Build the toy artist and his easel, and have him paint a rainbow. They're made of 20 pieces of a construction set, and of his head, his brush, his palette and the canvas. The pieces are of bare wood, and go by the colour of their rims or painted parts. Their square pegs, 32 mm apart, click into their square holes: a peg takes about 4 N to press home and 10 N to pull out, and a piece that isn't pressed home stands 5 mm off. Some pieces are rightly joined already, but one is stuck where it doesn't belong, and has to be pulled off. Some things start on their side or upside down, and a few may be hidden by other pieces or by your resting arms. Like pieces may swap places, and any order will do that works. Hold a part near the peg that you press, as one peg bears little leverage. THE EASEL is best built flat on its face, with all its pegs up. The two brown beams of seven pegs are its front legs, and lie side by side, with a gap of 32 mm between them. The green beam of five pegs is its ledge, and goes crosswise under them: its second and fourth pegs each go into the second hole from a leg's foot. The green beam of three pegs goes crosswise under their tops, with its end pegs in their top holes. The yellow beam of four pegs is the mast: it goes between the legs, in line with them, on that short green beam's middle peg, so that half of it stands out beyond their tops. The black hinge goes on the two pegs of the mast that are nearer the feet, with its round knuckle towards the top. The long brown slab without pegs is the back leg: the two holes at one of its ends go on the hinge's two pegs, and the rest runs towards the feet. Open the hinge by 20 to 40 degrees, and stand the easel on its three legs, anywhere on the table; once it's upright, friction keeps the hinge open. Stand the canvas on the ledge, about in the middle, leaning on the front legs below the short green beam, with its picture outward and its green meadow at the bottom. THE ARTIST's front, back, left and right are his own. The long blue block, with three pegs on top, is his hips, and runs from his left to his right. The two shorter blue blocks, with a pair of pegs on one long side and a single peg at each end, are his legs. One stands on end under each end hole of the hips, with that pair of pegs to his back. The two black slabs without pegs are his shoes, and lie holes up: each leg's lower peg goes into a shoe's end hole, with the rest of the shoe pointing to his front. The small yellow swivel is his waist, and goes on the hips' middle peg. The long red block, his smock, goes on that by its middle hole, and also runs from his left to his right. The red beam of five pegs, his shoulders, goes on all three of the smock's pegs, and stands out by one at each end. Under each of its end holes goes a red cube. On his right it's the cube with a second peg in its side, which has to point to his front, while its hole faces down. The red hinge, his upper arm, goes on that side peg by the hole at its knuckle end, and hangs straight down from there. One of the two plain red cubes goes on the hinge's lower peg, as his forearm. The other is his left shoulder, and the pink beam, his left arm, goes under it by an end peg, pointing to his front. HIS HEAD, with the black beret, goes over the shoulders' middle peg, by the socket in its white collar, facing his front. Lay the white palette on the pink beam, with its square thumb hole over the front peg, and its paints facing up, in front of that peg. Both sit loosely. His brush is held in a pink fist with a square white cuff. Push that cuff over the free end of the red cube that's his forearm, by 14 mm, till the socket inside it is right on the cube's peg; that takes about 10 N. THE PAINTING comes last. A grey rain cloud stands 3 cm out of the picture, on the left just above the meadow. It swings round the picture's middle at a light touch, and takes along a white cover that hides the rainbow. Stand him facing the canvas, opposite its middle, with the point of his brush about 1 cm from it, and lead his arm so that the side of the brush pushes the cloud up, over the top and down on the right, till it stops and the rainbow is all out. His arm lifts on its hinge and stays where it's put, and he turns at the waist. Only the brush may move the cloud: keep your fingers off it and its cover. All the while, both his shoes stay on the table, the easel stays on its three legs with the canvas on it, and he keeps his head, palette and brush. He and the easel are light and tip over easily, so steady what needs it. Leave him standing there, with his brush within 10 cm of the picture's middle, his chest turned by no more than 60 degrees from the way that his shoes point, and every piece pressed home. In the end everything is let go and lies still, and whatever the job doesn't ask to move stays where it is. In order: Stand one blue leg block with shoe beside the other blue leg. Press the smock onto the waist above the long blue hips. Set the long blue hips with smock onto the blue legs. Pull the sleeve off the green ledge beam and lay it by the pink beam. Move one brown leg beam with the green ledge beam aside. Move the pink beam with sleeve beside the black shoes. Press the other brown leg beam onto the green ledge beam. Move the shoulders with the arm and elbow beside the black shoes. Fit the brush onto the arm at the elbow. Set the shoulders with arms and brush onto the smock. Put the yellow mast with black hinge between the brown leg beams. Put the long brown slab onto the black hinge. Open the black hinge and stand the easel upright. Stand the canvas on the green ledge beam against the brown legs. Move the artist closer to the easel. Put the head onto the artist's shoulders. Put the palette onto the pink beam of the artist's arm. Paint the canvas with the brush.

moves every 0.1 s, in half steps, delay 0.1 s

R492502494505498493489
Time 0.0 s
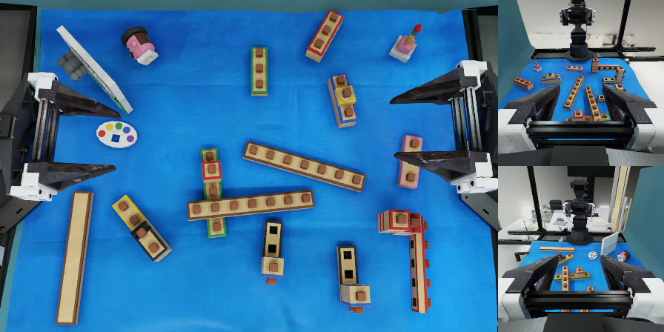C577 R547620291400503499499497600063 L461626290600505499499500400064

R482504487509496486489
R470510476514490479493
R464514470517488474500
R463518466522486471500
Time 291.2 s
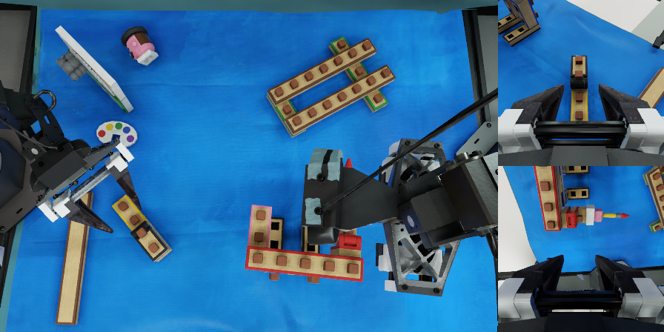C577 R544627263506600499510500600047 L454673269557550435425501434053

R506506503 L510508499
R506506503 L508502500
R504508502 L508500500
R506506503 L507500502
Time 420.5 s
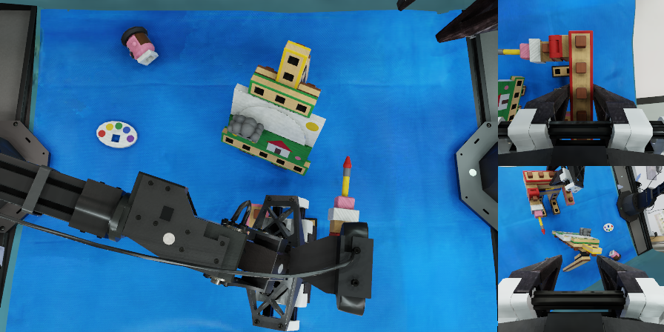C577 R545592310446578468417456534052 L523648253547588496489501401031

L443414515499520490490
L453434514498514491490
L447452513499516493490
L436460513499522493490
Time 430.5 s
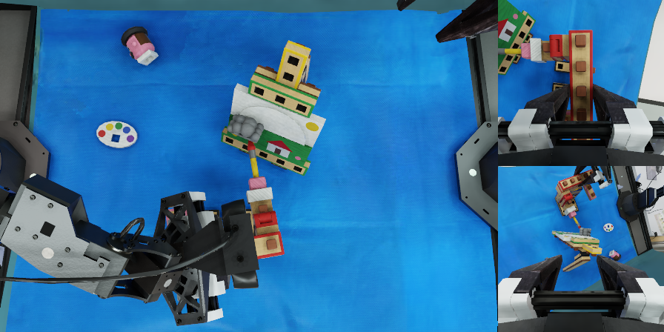C577 R545592310446578468417456534052 L497651257549587509517501401031

L500506500
L501506499
L501504499
L500504500
L501506499
L501504499
L500506500
L500506500
L501504499
L501504499
L501504499
hold
L500504500500508500490
L499502501500516500490
L499502501500522500490
L499500501500526500490
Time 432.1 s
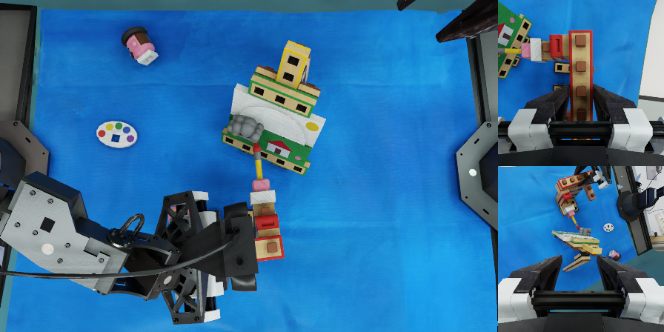C577 R545592310446578468417456534052 L497651257549587506510501401031

L500486503499516499490
L503470503497508497490
L501468504499508499490
L501464504499512496490
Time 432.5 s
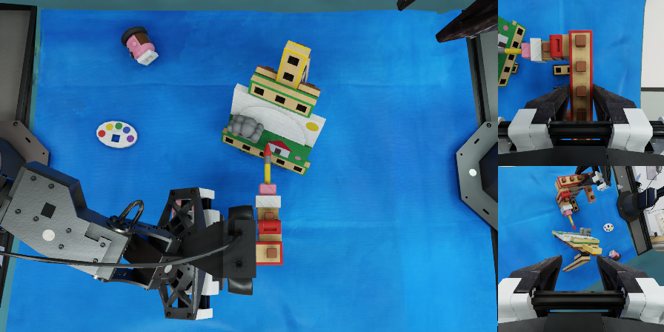C577 R545592310446578468417456534052 L496651257548588501500501400031

L500472506499520496490
L498482510499526496490
L500490508497520497490
L497494511497520497490
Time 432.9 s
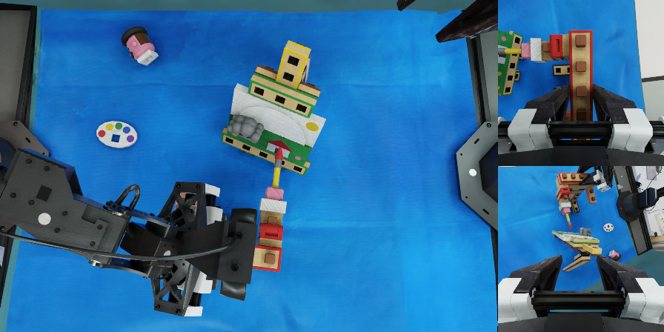C577 R545592310446578468417456534052 L496649257548588495486502401031

L494492508497528497490
L493490510497532497490
L491492511497532500490
L494492508497524500490
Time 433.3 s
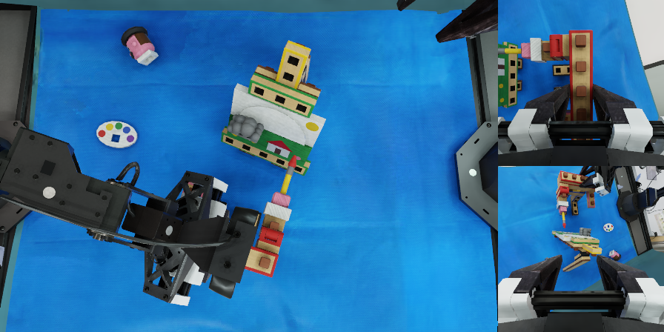C577 R545592310446578468417456534052 L495649258545588486467502406031

L494494505497516500490
L499488501497506497490
L503488500
L503488500
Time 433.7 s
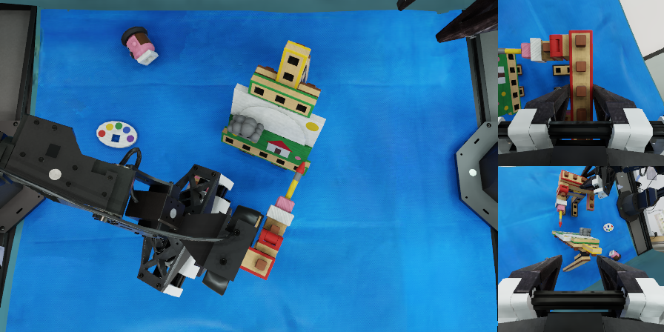C577 R545592310446578468417456534052 L494650258543588481458501409031

L503488500
L503490500
L503488500
L503488500
L504488499
L503492500
L504488499
L503490500
L503490500
L504488499
L503488500
L503490500
L503490500
L504488499
L503488500
L504494502496500493490
L504502504495502491490
L504512504496500496490
L504516504
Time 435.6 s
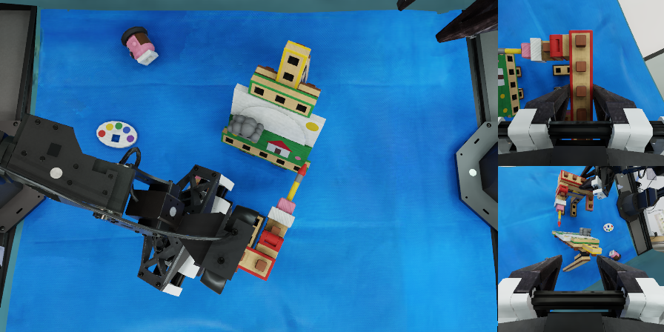C577 R545592310446578468417456534052 L495651259545587480457501410031

L497518503498498504490
L493522501498500507490
L490526498500500508490
L487532498501500510490
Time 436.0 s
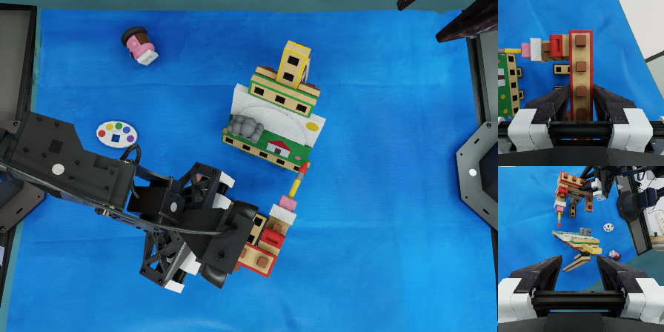C577 R545592310446578468417456534052 L495651259546587480458501409031

L486536499501500513490
L485538498501500513490
L487532498501500510490
L489528497501500510490
L490528498501500510490
L490530498501500510490
L490528498501500510490
L489530500501500510490
L489530500501500510490
L490530498501500510490
L489528497501500510490
L490530498501500510490
L490528498501500510490
L489528500501500510490
L490528498501500510490
L490530498501500510490
L489530497501500510490
L490530498501500510490
L487532498502496511490
L485536498502490511490
L487526498501482507490
L487520495501476504490
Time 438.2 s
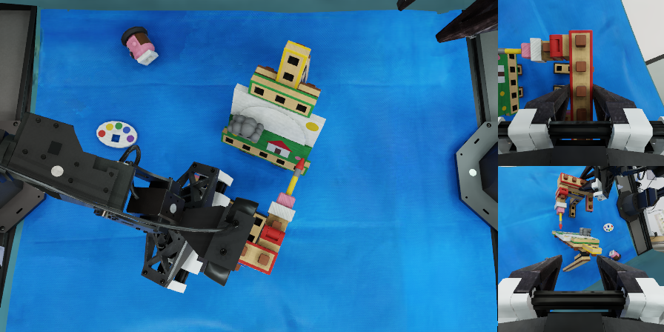C577 R545592310446578468417456534052 L495651260546587482463500407031

L492520497503470506490
L495524494502468509490
L495522494504468507490
L496524496504468507490
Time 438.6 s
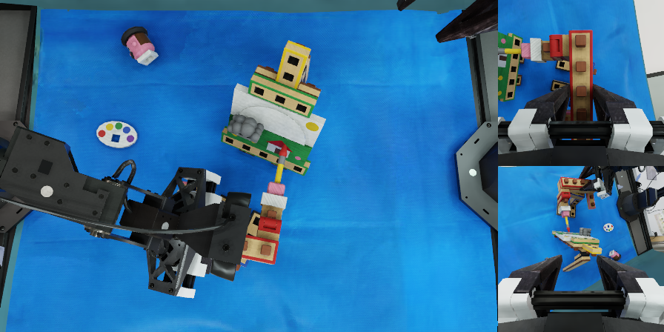C577 R545592310446578468417456534052 L495651260549587491483500401031

L494522497504468507490
L494524497504468507490
L493524495504472507490
L494524497504478507490
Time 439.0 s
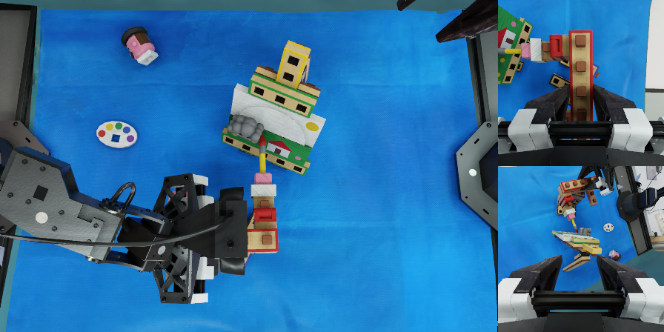C577 R545592310446578468417456534052 L495651261550587502504500400031

L494522497504484507490
L493522495504490507490
L497510494500496503490
L500498492499500499490
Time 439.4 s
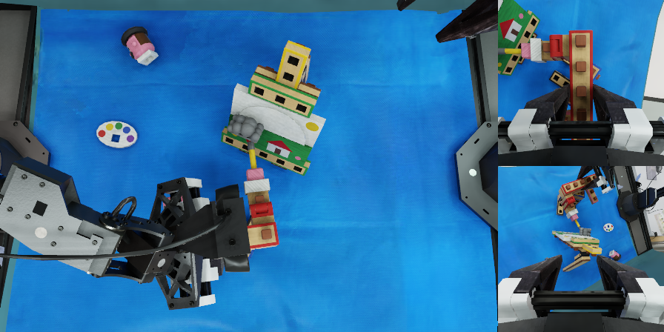C577 R545592310446578468417456534052 L495651261549587508514500401031

L497504494501500501490
L496512498
L494518500503500506490
L493522501503500506490
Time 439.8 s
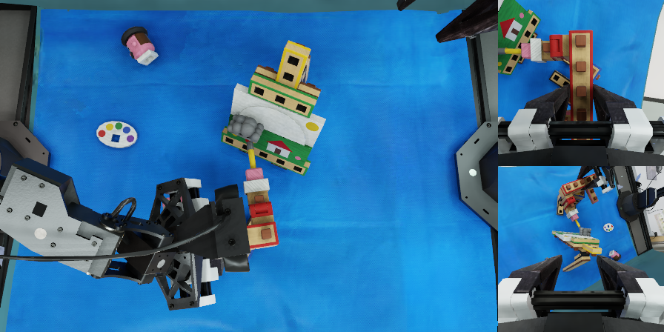C577 R545592310446578468417456534052 L495651261549587508515500401031

L493520501503500506518
L493520501503500506518
L493520501503500506515
L496518501503500506500
L496518498
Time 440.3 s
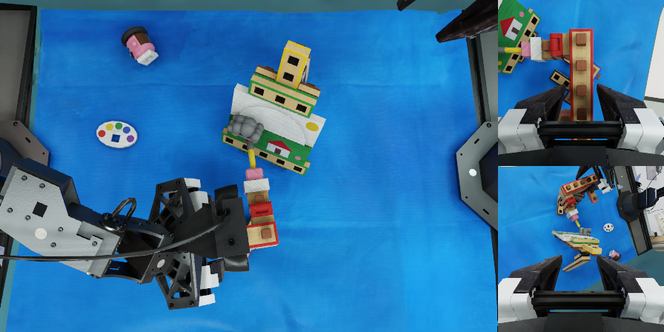C577 R545592310446578468417456534052 L495652261549587508515501401047

L496516498
L496514498
L497516500
L497512497
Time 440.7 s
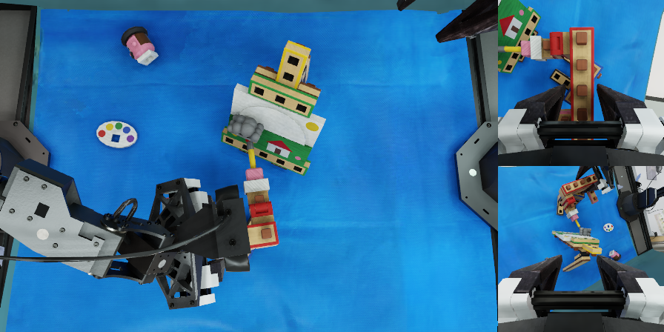C577 R545592310446578468417456534052 L494652261548587509515501401047

L496512498
L496512498
L497510500
L497510500
L496510498
L497510500
L496510498
L497510500
L497510500
L499508499
L497510500
L497510500
L497508497
L496510498
L497508497
L496510498
L494506497
L493504495
L492484491499502499500
L489464488
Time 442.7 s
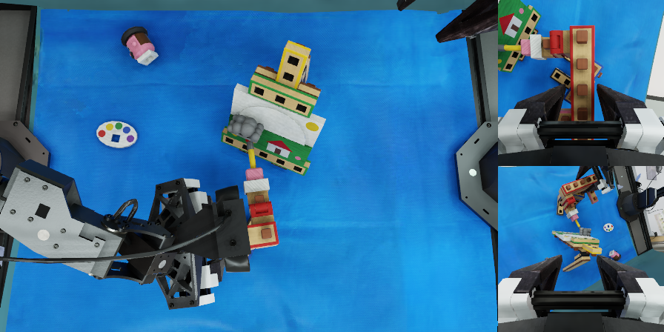C577 R545592310446578468417456534052 L494653261547588509515502401047

L481444488
L476428489
L485418516501506499517
L497418544507510502517
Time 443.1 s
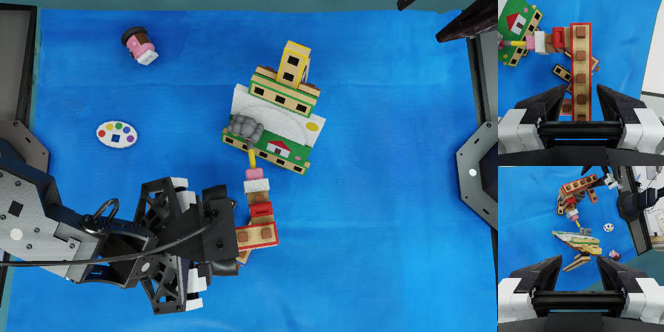C577 R545592310446578468417456534052 L491645261547588508514502401051

L503452571508510506509
L504486584510512507500
L502508588511514509500
L499510561508510506500
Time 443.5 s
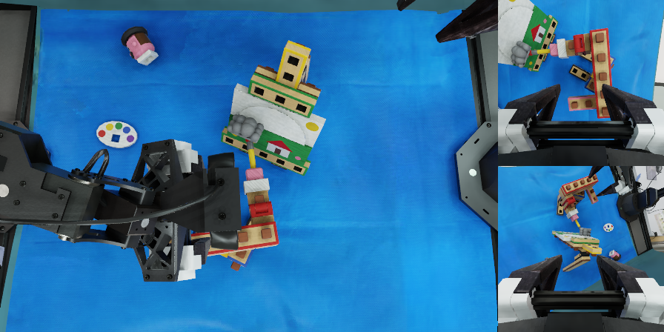C577 R545592310446578468417456534052 L491638271544589509504509400063

L495510562508510506500
L492512568508516509500
L488516582509516510500
L492510562505508506500
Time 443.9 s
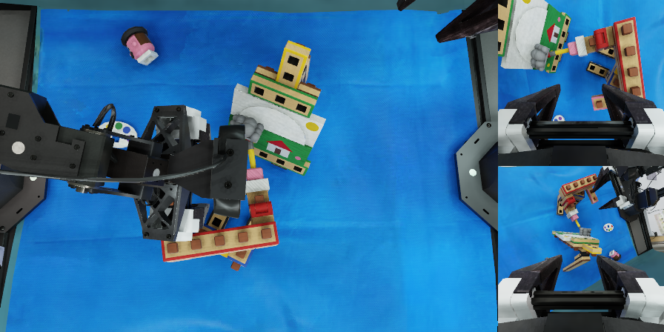C577 R545592310446578468417456534052 L490641282540591511493515401063

L488508558505510506500
L485512560507516507500
L481512577507518507500
L486510559503510506500
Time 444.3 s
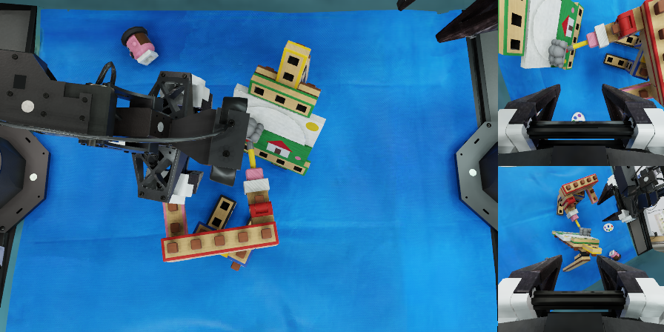C577 R545592310446578468417456534052 L488642293537592511482519404063

L483508559504510504500
L478512561505516506500
L473512574507518507500
L481510556503510506500
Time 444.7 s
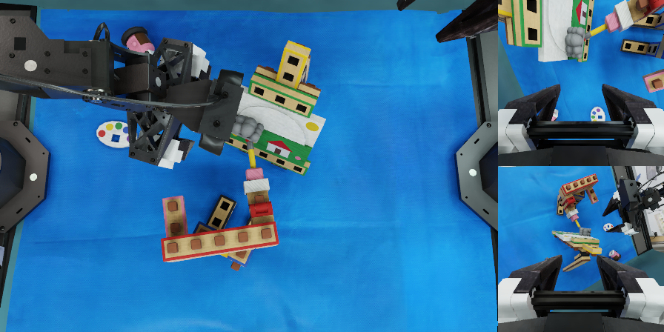C577 R545592310446578468417456534052 L486644305535593512471522407063

L478508553501510504500
L471512557503516506500
L462514571504518507500
L471510554503510503500
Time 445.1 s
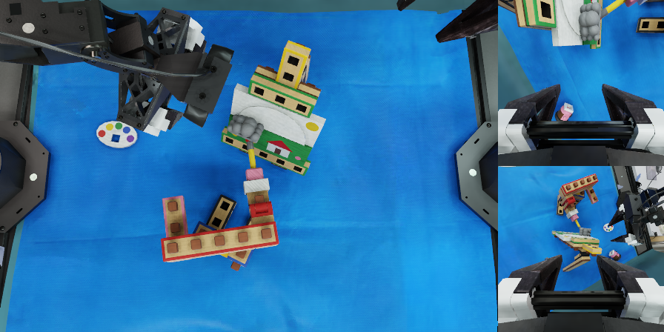C577 R545592310446578468417456534052 L482646315533594511460524411063

L468510548501512501500
L465512551503518503500
L458514566504520504500
L467510550500510503500
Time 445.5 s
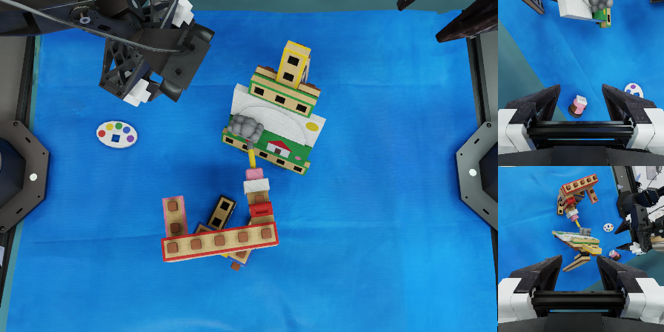C577 R545592310446578468417456534052 L476647325532594510450526418063

L464510544501510501500
L459510546501518501500
L449514560503520503500
L461512544501510501500
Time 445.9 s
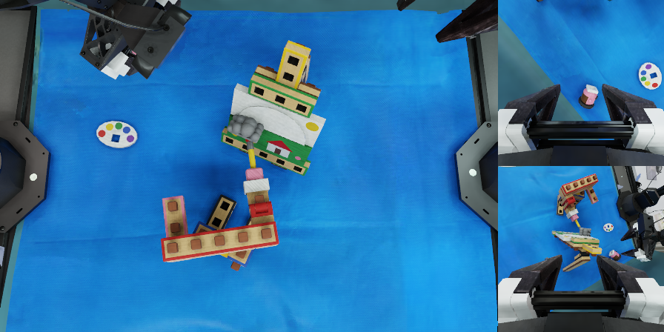C577 R545592310446578468417456534052 L469649334532594509440528425063

L460512537500512500500
L455512539503520500500
L443512553504520499500
L457510539501510499500
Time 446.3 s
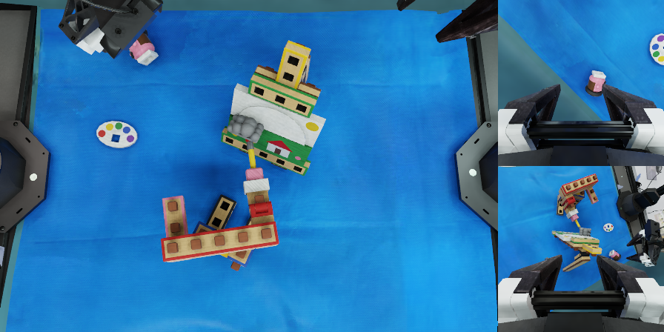C577 R545592310446578468417456534052 L462650343532594509431530434063

L459516532503512497500
L453524535504518496500
L444526543504520496500
L449544542504514496500
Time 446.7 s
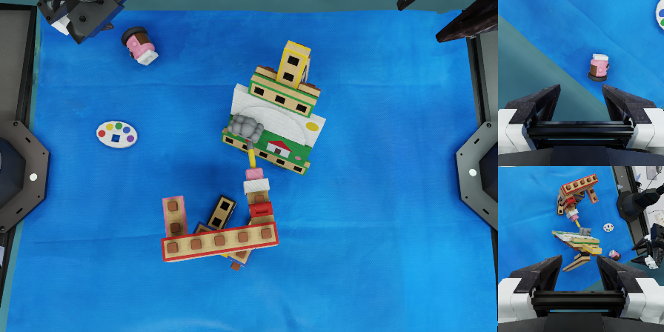C577 R545592310446578468417456534052 L453652350535593509424534445063

L462562532504514496500
L480550516500508497500
L491558505
L497568500496500498500
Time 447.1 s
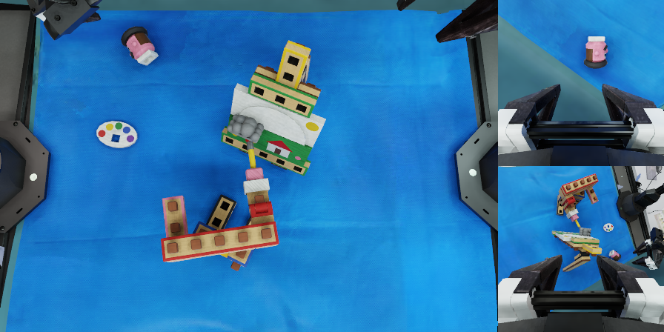C577 R545592310446578468417456534052 L447659356537592510420538453063

L499560499
L497556497
L499550496494498500500
L499548493493498501500
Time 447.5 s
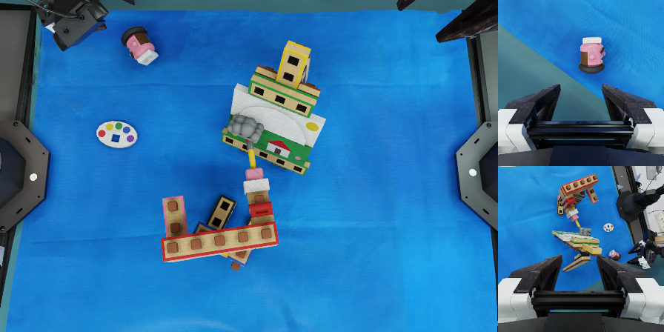C577 R545592310446578468417456534052 L447668356538592510420539455063

L497544494493498501500
L498538491
L498530491
L496526493
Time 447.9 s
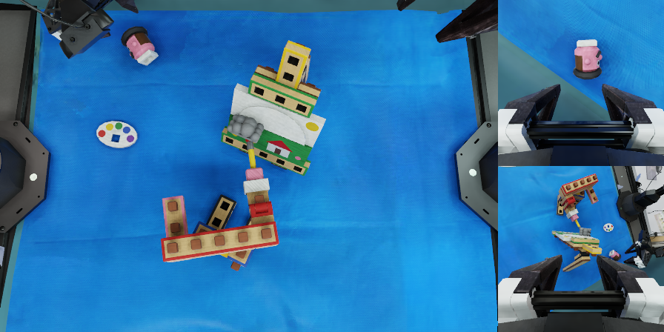C577 R545592310446578468417456534052 L447673356538592510419538455063

L496526493
L496528493
L495530491496496501500
L495528491496496501500
